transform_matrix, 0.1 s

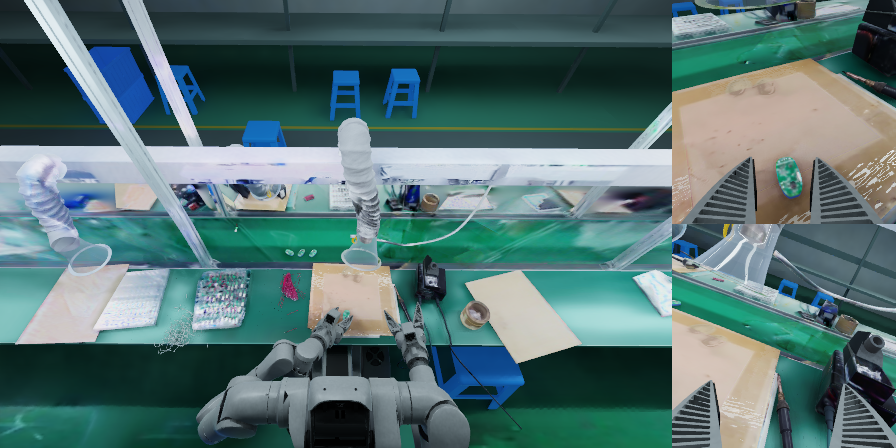R 359 -251 121, 92 2 -38, 13 -95 28, 119. L 371 -26 46, 68 -39 -61, -51 -86 -1, 57. Camera -111 11 1214, 64 0 -77, 0 -100 0
right matrix: 0.356 0.133 0.925 0.359 0.308 -0.951 0.018 -0.251 0.882 0.278 -0.380 0.121; gripper: 0.119
left matrix: 0.526 -0.506 0.683 0.371 -0.317 -0.862 -0.395 -0.026 0.789 -0.009 -0.614 0.046; gripper: 0.057

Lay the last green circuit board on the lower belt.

left matrix: 0.529 -0.509 0.679 0.366 -0.316 -0.860 -0.399 -0.030 0.788 -0.004 -0.616 0.044; gripper: 0.059
